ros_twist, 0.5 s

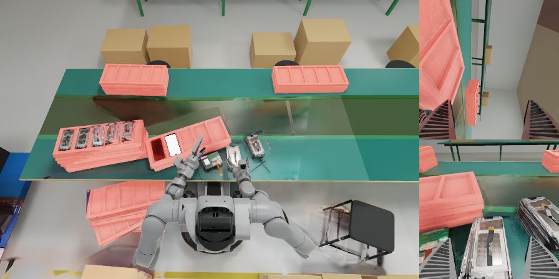R 425 -149 96, 84 8 -54, 9 -100 1, 119. L 472 66 223, 89 -45 -3, 8 9 99, 119. Camera -193 6 1461, 49 1 -87, 1 -100 -1

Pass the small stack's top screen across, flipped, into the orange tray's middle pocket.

right_twist: {linear: {x: 0.000, y: 0.000, z: 0.000}, angular: {x: 0.00, y: 0.00, z: 0.00}}
right_gripper: {position: 0.119}
left_twist: {linear: {x: 0.062, y: 0.005, z: -0.053}, angular: {x: 0.15, y: -0.13, z: -0.11}}
left_gripper: {position: 0.119}
